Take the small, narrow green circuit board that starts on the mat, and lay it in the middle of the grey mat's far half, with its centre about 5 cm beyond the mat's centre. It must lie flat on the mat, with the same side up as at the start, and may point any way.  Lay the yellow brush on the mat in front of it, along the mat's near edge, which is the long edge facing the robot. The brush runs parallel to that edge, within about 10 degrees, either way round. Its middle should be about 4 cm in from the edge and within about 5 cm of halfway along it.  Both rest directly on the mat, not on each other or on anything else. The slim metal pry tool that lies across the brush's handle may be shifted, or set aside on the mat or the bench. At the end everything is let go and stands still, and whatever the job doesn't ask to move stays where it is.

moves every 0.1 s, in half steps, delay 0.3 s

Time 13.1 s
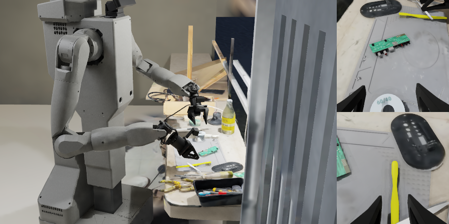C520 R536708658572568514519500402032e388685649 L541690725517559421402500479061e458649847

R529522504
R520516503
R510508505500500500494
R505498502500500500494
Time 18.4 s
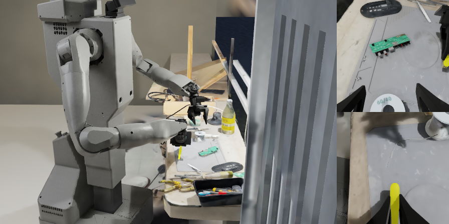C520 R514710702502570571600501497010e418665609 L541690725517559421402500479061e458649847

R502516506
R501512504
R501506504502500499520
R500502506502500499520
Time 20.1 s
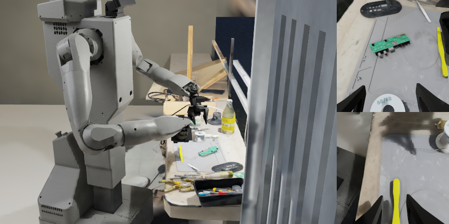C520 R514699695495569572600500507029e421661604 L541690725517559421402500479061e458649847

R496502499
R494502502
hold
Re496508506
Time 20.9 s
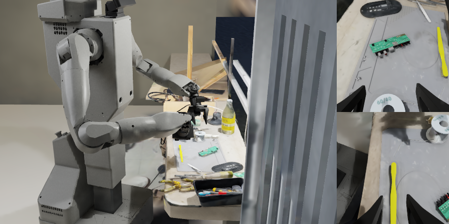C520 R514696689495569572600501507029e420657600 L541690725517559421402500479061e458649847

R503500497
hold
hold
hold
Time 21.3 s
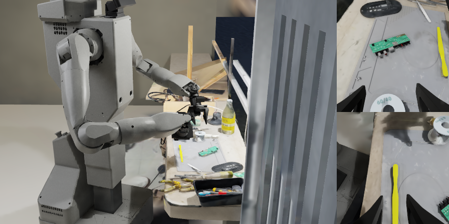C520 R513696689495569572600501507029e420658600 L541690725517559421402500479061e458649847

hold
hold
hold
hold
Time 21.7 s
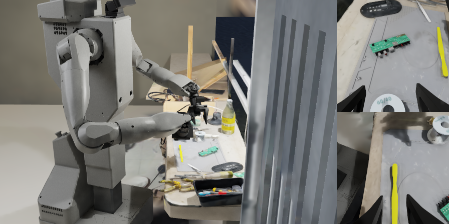C520 R514696689495570572600500507029e420658600 L541690725517559421402500479061e458649847

hold
hold
hold
hold
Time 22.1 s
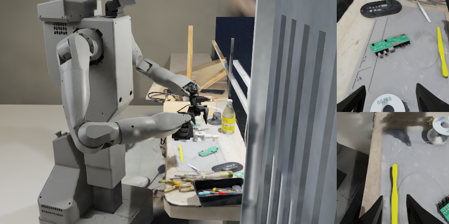C520 R514695689495570572600500507029e420658600 L541690725517559421402500479061e458649847

done
